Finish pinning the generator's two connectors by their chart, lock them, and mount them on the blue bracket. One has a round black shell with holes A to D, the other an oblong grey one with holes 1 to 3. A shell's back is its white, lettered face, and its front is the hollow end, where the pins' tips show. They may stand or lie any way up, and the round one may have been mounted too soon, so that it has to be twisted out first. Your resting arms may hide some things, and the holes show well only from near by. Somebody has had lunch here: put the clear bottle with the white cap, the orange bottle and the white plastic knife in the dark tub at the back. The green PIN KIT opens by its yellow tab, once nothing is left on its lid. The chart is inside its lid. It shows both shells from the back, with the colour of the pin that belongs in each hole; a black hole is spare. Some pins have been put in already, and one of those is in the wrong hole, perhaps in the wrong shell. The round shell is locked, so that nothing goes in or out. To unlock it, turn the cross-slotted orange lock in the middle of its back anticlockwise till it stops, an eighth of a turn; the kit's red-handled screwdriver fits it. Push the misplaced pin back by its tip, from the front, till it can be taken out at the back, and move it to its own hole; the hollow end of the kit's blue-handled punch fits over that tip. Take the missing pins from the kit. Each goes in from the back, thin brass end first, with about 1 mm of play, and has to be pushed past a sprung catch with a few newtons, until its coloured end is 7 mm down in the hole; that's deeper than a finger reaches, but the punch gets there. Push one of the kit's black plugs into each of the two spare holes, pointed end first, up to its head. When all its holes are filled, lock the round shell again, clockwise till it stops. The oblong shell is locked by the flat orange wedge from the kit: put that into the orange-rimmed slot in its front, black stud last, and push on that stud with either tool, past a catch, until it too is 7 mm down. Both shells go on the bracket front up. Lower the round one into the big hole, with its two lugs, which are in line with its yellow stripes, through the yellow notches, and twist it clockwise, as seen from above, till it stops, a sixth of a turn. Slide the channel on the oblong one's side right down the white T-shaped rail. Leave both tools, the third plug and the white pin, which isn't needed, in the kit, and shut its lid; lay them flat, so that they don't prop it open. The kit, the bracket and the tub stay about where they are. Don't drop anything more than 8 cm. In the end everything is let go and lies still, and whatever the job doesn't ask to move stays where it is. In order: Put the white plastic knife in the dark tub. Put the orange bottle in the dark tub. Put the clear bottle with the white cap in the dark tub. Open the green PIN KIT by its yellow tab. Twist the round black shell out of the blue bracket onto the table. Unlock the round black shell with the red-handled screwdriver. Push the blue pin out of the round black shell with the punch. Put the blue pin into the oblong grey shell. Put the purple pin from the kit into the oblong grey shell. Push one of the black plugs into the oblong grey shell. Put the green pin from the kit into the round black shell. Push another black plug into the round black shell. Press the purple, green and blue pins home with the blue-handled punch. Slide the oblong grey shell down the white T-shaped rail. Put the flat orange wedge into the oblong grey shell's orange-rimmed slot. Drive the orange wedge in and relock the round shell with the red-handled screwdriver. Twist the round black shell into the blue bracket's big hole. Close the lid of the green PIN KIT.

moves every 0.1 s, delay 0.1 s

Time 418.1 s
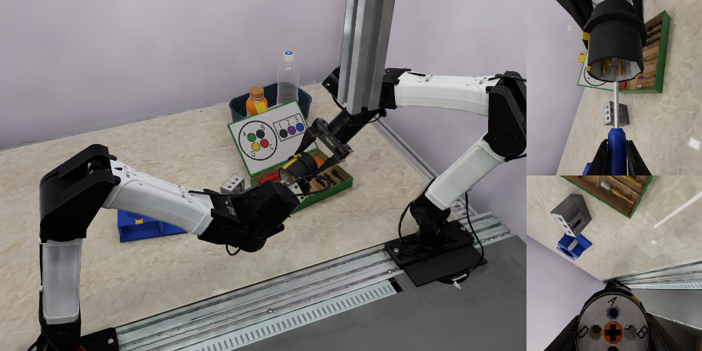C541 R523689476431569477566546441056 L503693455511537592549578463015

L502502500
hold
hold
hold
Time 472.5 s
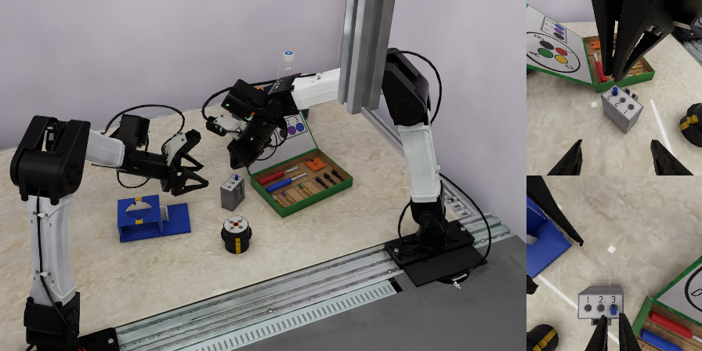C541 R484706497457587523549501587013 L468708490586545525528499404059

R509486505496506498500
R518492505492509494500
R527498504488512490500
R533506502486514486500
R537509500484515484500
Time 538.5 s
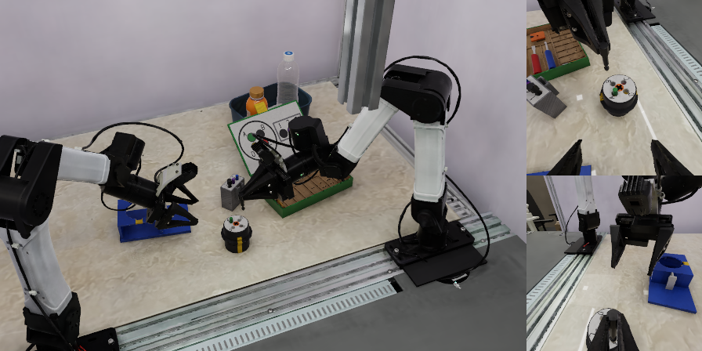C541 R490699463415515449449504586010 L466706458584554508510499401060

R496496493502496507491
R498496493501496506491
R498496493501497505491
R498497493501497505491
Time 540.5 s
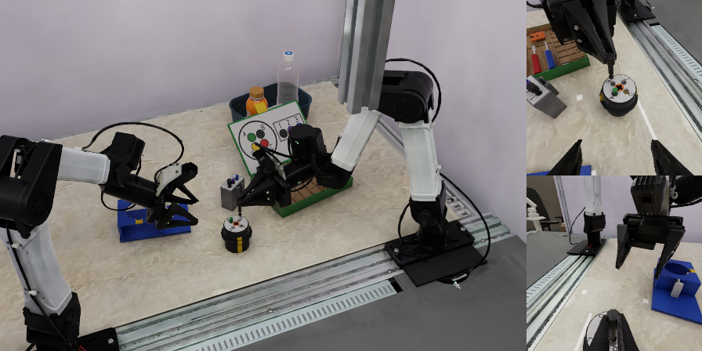C541 R489702461416510446446499584010 L466706458584554508510499401060

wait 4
R500501500
R500502499
R500503499
R500503499
R500503499
R500503499
R500503500
R500503500
R500503501
R500503501
R500504500
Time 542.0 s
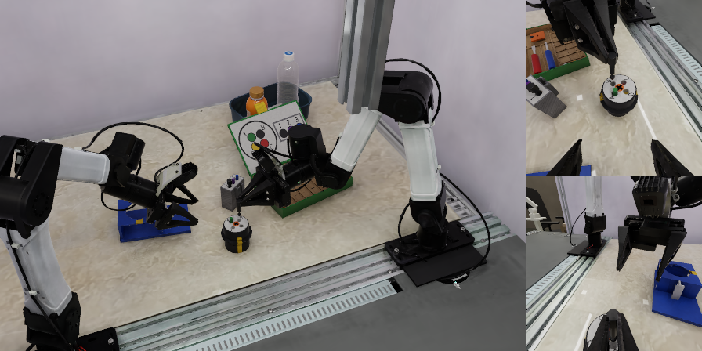C541 R489701460417510446445498584010 L466706458584554508510499401060

R500504500
R500504500
R501503500
R501503500
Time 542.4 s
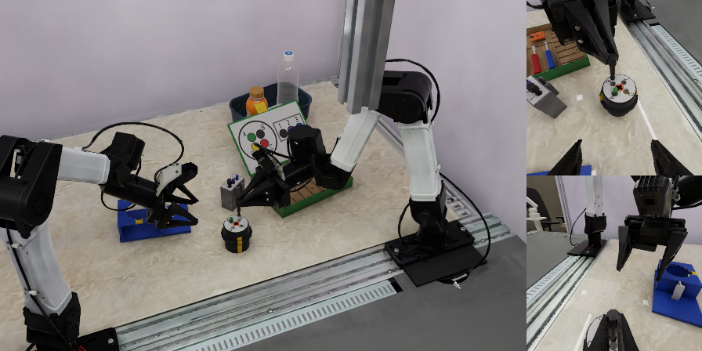C541 R489702460417510446445498584010 L466706458584554508510499401060

R501502500
R501502500
R501502500
hold
R501502500
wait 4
R500506501499500499491
R500512502499500497491
R499515503498500496491
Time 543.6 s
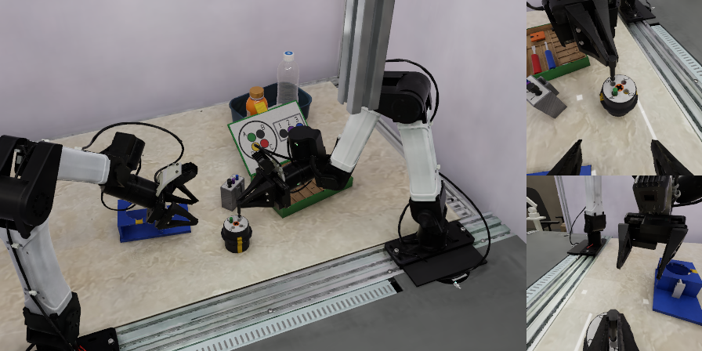C541 R489703460417511446446499584010 L466706458584554508510499401060

R499510503499501497491
R499504503
R499500503
R499502503500500501491
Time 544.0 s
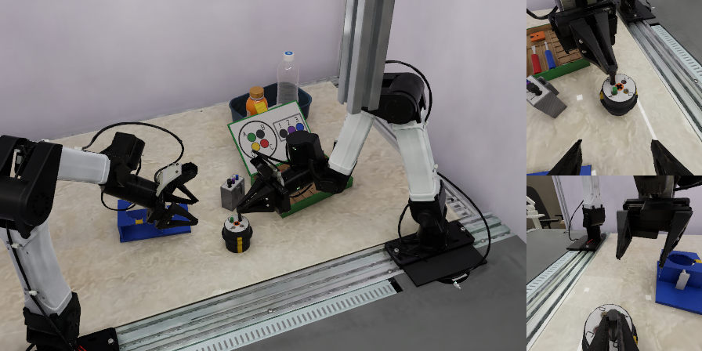C541 R489707460417513446446502584010 L466706458584554508510499401060

R499505502501500502491
R500507502501500503491
R500505502502500504491
R500503502502500505491
R499501502502500505491
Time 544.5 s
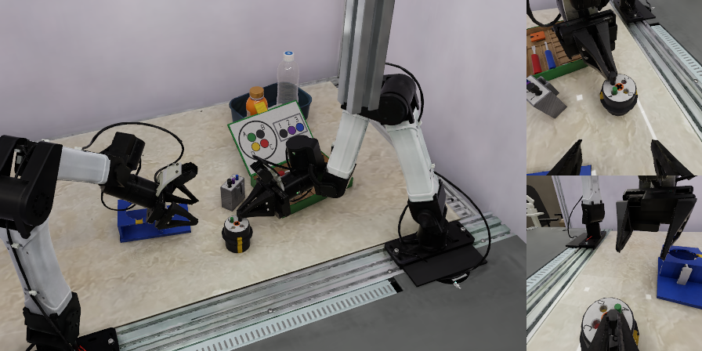C541 R489710460417513446446502584010 L466706458584554508510499401060

R499500502502500505491
R500499502501500503491
R500499502
hold
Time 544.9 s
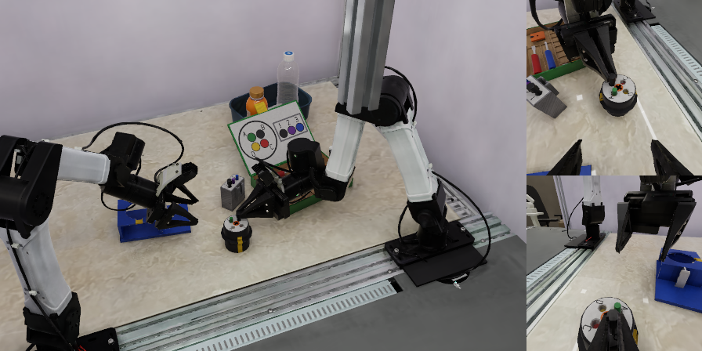C541 R488711460416510446446499584010 L466706458584554508510499401060

hold
R501499502
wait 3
R500499499500500500514
R500499499500500500507
R500499500500500500506
hold
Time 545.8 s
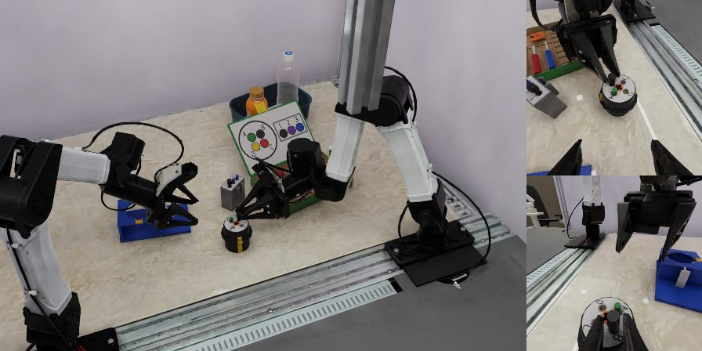C541 R488711460416510446446499584018 L466706458584554508510499401060

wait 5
R500482500502500505500
R499464500504500510500
R495459502505500512500
R491458504506500513500
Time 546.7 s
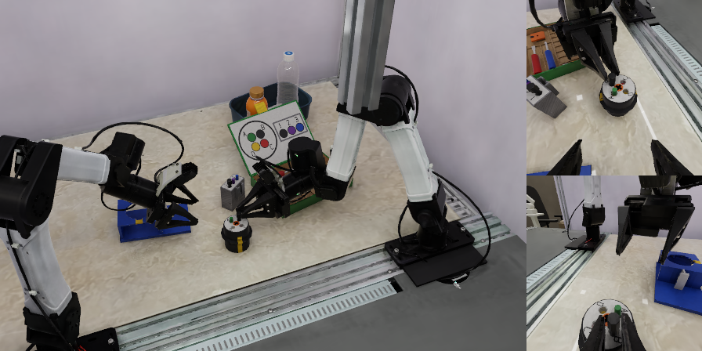C541 R488708460416508446446497584017 L466706458584554508510499401060

R492470504504500510500
R493478503503500507500
R496482503503500505500
R497484504504500503500
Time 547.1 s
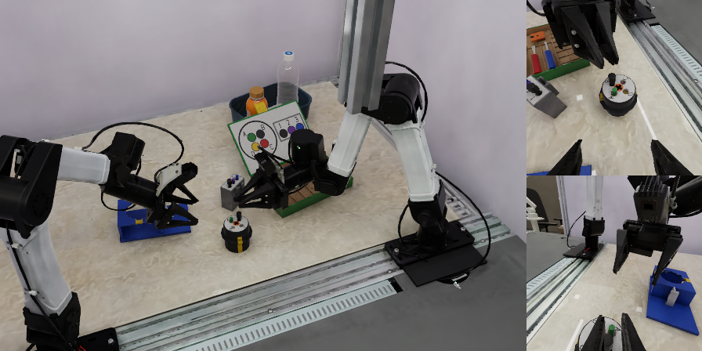C541 R487702461416505447446491584017 L466706458584554508510499401060

R499485508506500499500
R502488512507500496500
R504492516509500492500
R505496516509500490500
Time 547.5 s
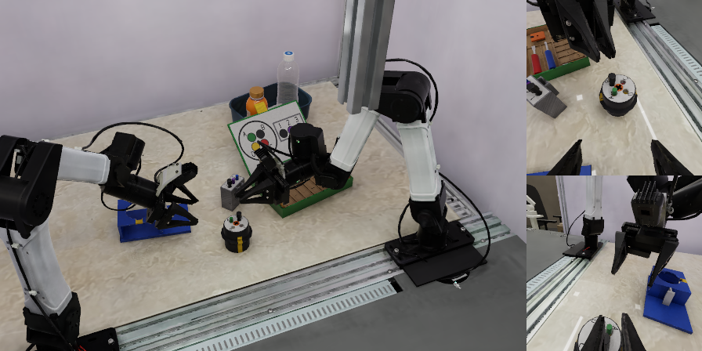C541 R488700463415508447447490584017 L466706458584554508510499401060

R506502514509500487509
R508505513509499486509
R510507514509499484507
R511507515509500484500
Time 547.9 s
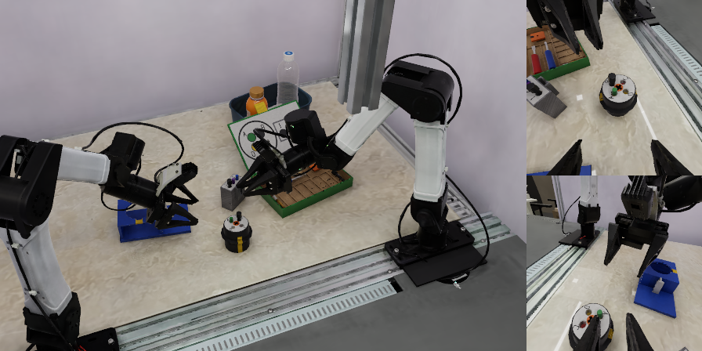C541 R490699467416521449446489584025 L466706458584554508510499401060

R513506516509500483500
R514507516510500482500
R515507518511501480500
R517507520512501479500
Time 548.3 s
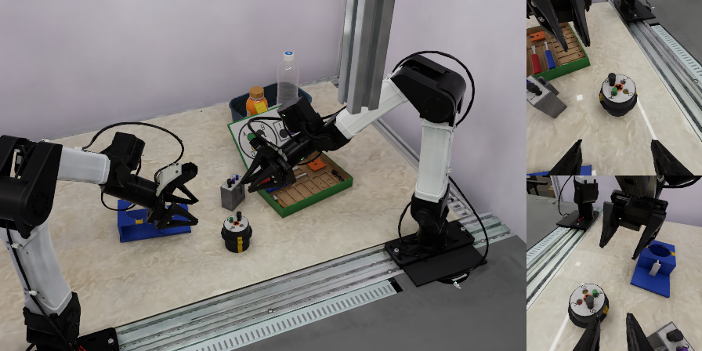C541 R492701472420536452445490583026 L466706458584554508510499401060

R521508521513501477500
R524508523514501475500
R526508524515501474500
R527510524514500473500
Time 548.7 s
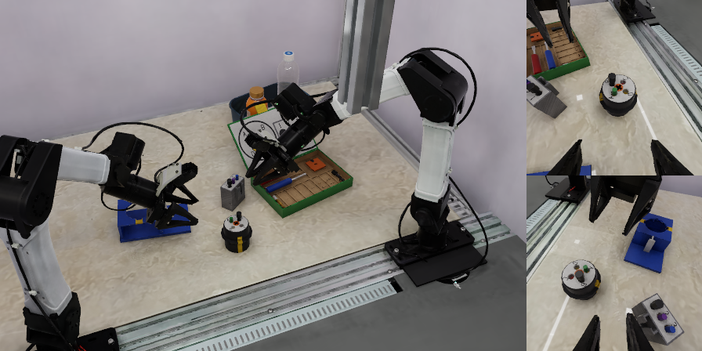C541 R495702479428556459445491583026 L466706458584554508510499401060

R529513524514500471500
R530517524513501470500
R531519524513501469500
R532517525513501469500
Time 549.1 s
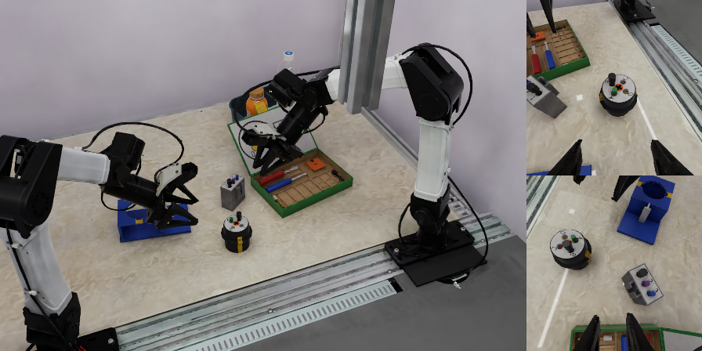C541 R500703487441575469445491583026 L466706458584554508510499401060

R531514526513501469500
R531512526513500469500
R532512525513500469500
R534511525513500469500
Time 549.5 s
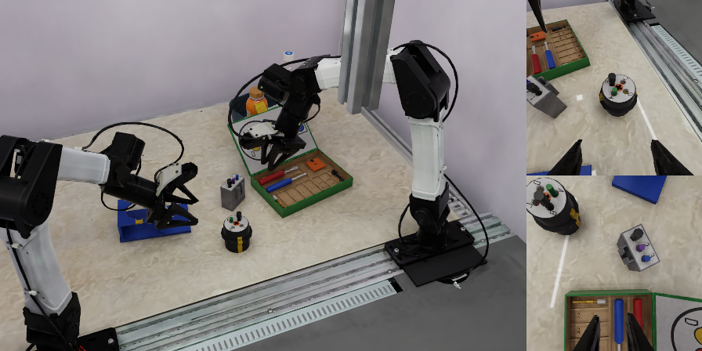C541 R505705495461590481445493583026 L466706458584554508510499401060

R534511524513500469500
R534509525513501469500
R531512522512500472500
R527514517510499476500
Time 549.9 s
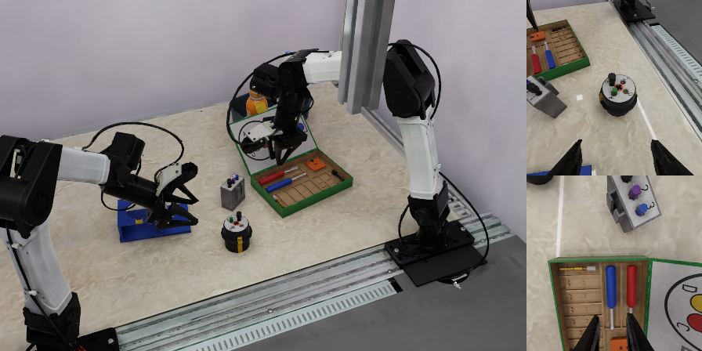C541 R511708504483598494446496584026 L466706458584554508510499401060

R522511509506499482500
R516510504504498487500
R510509501502498491500
R507509499501498493500
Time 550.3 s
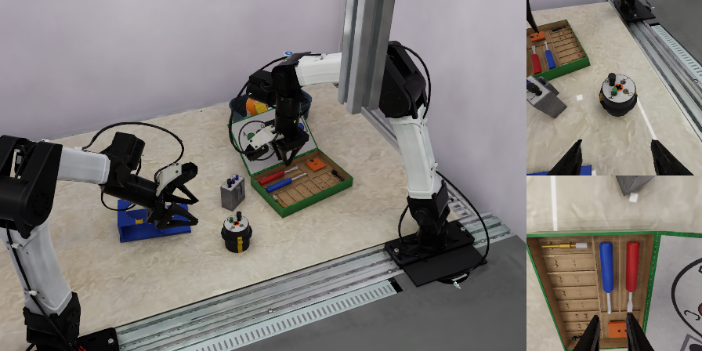C541 R515712508496600501447497584026 L466706458584554508510499401060

R507512498500498494500
R507514497500498494500
R507515496500498494500
R506516496500498494500
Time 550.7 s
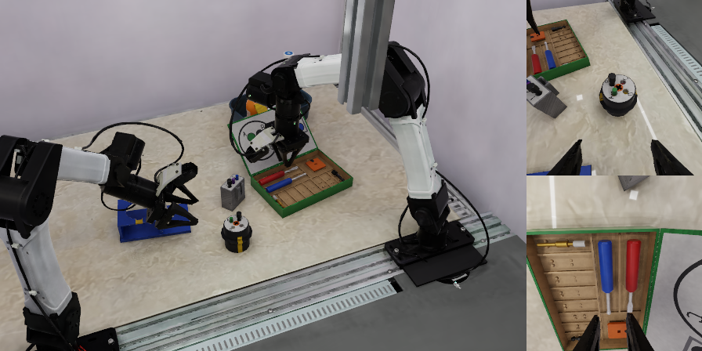C541 R516714508498600502447497584026 L466706458584554508510499401060

R505513496499498494500
R505511496499498495500
R506508495499498495500
R506506495499498495500
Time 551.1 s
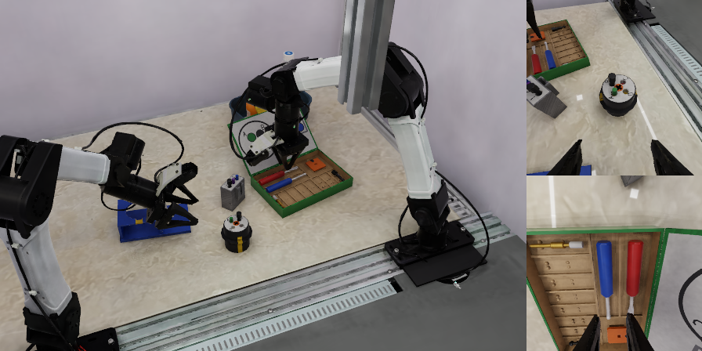C541 R516716508498600502447497584026 L466706458584554508510499401060

R506506495499498495500
R506505495499498495500
R506505495499498495500
R506504495499498496500
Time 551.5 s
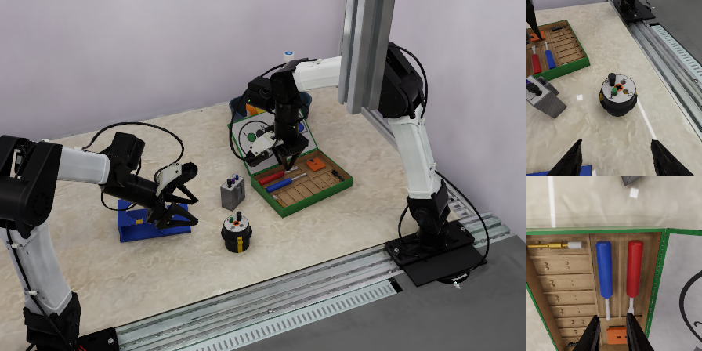C541 R516717508499600502446497584026 L466706458584554508510499401060

R505503496499499497500
R504501498
R503500499
hold
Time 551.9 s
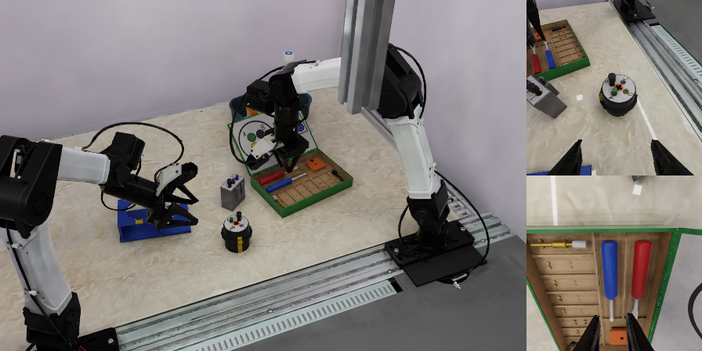C541 R517718507502600502446499584026 L466706458584554508510499401060

hold
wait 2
R500505501
R501510502
R501517502
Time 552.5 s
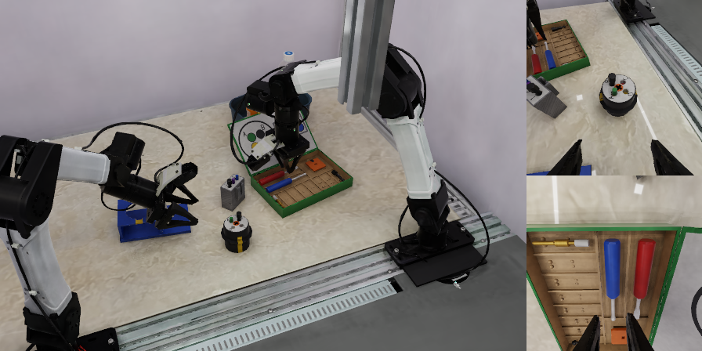C541 R518718507503600501445501584026 L466706458584554508510499401060

R499520503
R497519505
R495516506502500503500
R495512506502500503500
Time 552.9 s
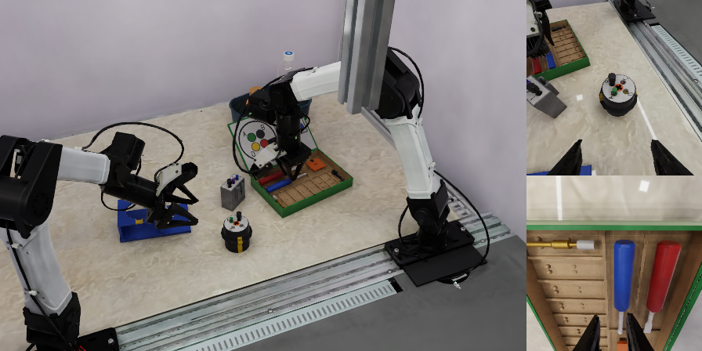C541 R519724506505600500445503583026 L466706458584554508510499401060

R495510506502500503500
R495510506502500503500
R496510506502501502500
R497509505
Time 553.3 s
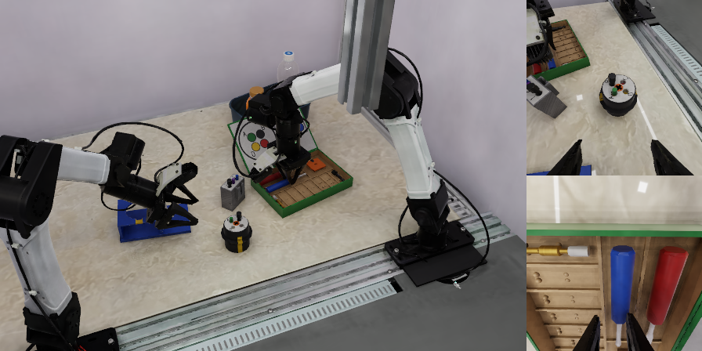C541 R519726506504600501444502583026 L466706458584554508510499401060

R498509504
R497506504
R497503504
R497501504
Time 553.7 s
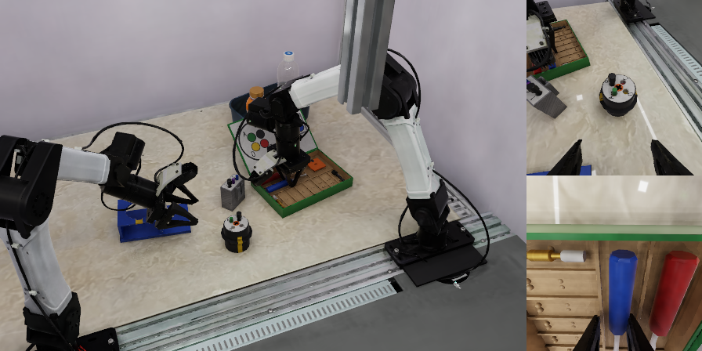C541 R519729506504600500444502583026 L466706458584554508510499401060

R497501504
R497501504
R497501504
R498501504501501502475
R498501503501500502475
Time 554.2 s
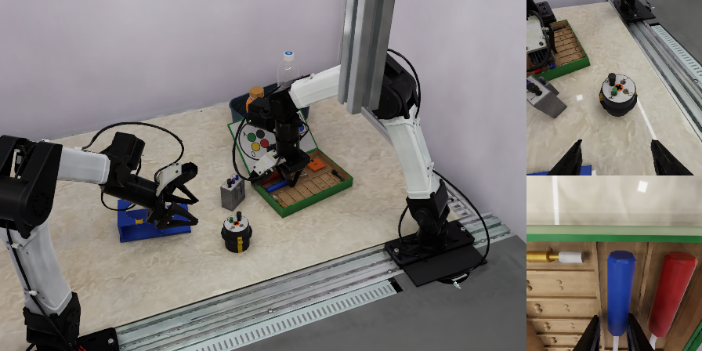C541 R519729506505600500444503583021 L466706458584554508510499401060

R496501506503500503485
R495501506503500503485
R495501506503501503485
R495501506503501503490
R495501506503501503490
R495501507503500503490
R495501507503500503490
R495501507503500503490
R495501506503501503490
R495501506503501503490
R495501506503501503490
R495501507503500503490
R495501507503500503490
R495501507503500503490
R495501506503501503490
R495501506503501503490
R496501504503500503514
R497501501503500503506
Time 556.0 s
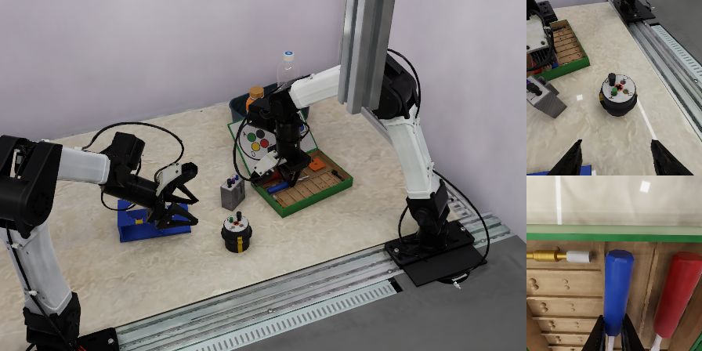C541 R519729506505600499444503583016 L466706458584554508510499401060

R497501501503500503505
hold
hold
hold
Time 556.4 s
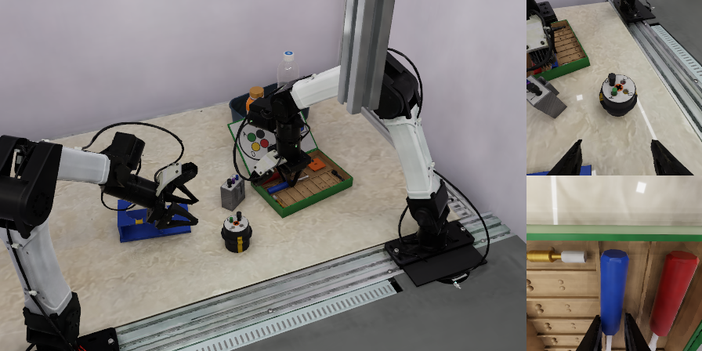C541 R519729506503600501444501583022 L466706458584554508510499401060

R499490499
R499478499
R499473499
R498468499
R498470500
R499474499
R499477498
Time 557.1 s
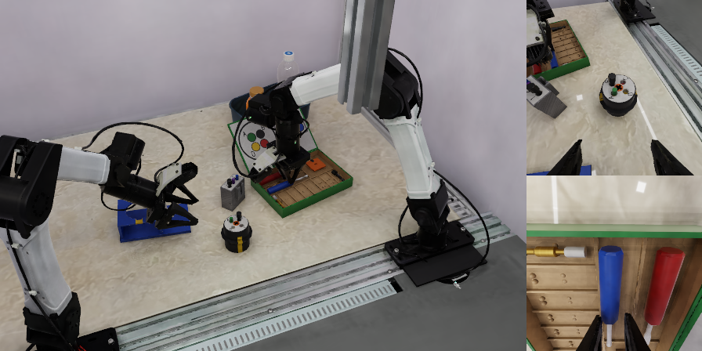C541 R519726507504600501444501583022 L466706458584554508510499401060

R499478499
R497478499501500503500
R497480500501500503500
R497485499
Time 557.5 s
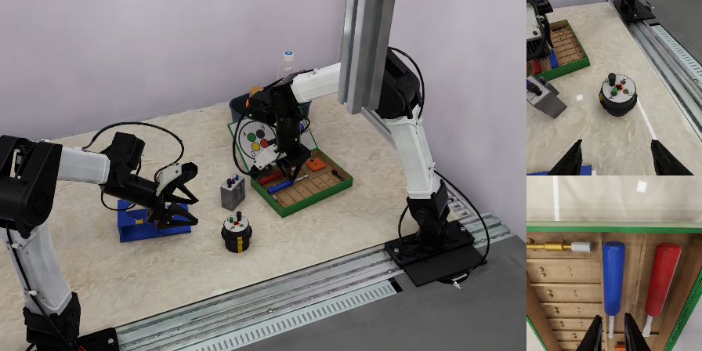C541 R519723506503600502444501583022 L466706458584554508510499401060

R499495498
R501502498
R501505498
R500504499
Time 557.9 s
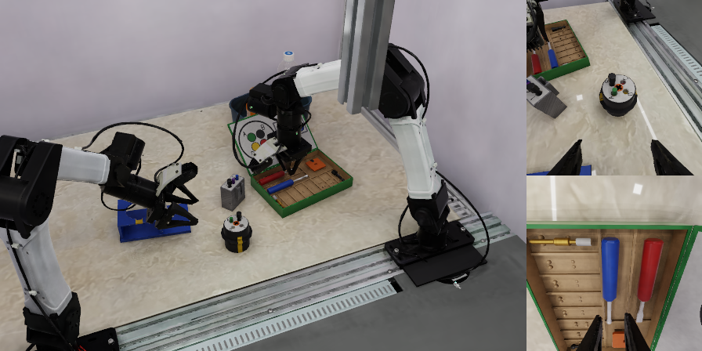C541 R518719507502600503444499583022 L466706458584554508510499401060

R500504499
R500504499
R500504500
R500504500
R500504500
R500504500
R500504500
R500508498501502497504
R500513497502504494500
R500517497502504494500
R501517498502503495500
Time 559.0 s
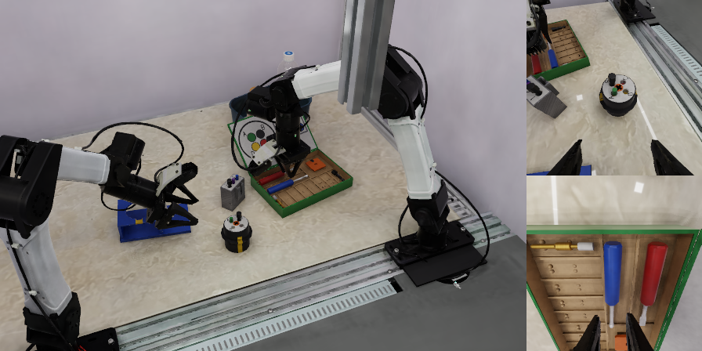C541 R518721505504600502445500584025 L466706458584554508510499401060

R501513502502503497500
R502510503
R502512502
R503514501
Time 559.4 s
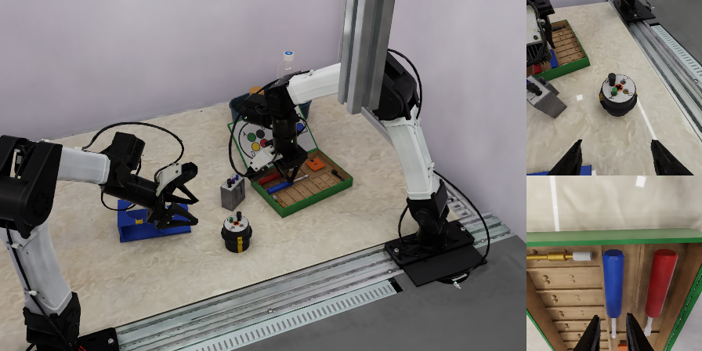C541 R518724505506600503447501585025 L466706458584554508510499401060

R503513501
R503511501
R503509501
R503507501
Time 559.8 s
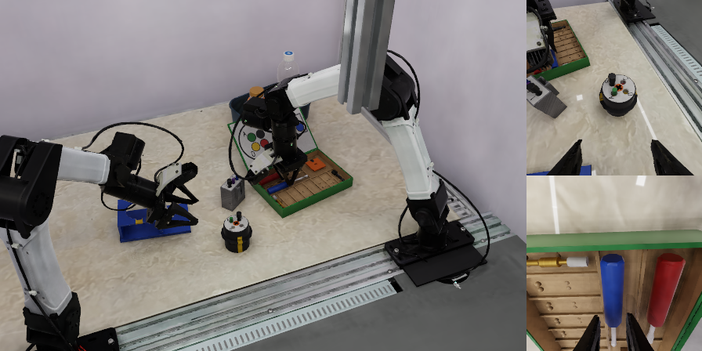C541 R517726505507600503448501585025 L466706458584554508510499401060

R504507500
R503506500
R504506500
R504506500
R504506500
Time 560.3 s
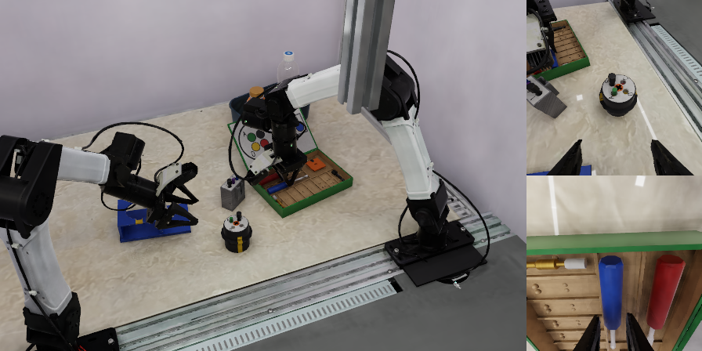C541 R517727505506600503448500585025 L466706458584554508510499401060

R503504500500499499475
R502503501500500499475
R501501501500500500486
R501501501500500500486
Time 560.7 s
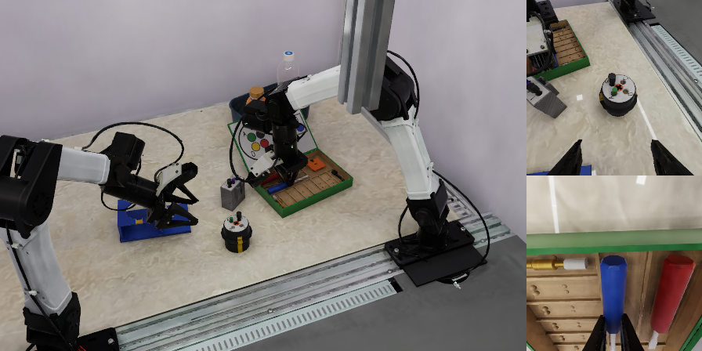C541 R518728505507600504448501585015 L466706458584554508510499401060

R501501500500499500486
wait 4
R501487500
R501474500
R501461500
R499449500499500502490
R493446496497499508490
R492448489493498512490
